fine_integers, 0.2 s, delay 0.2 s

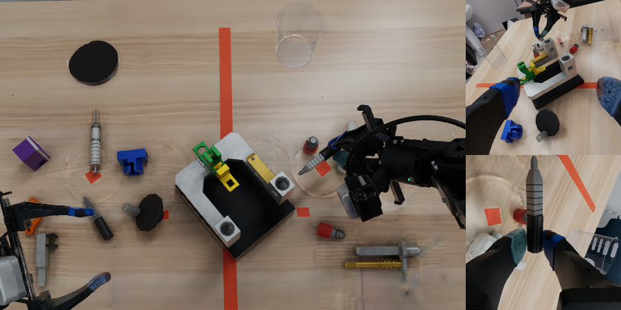R 367 -161 77, 38 62 -69, 59 41 70, 15. L 223 148 197, 27 -95 -16, -93 -21 -30, 69. Camera 129 -4 816, 30 -1 -95, -4 -100 0
36657,-16083,7703,11523,25447,11925,1468,22331,14790,19673,13951,-14491,15162,6862

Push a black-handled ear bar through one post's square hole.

36159,-14997,7960,11231,25542,11925,0,22315,14782,19662,13949,-14495,15171,7004
